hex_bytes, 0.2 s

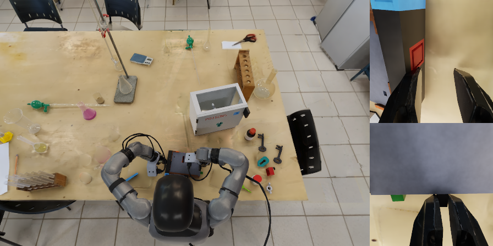R 87 988 251, 7 100 0, 15 -1 99, 10. L -127 1000 264, 35 93 -3, -93 36 8, 32. Camera 1024, -1 90 44, 100 1 0

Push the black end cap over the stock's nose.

7E37F280881B7F4801FFF7FF8218007F37FD7FA964
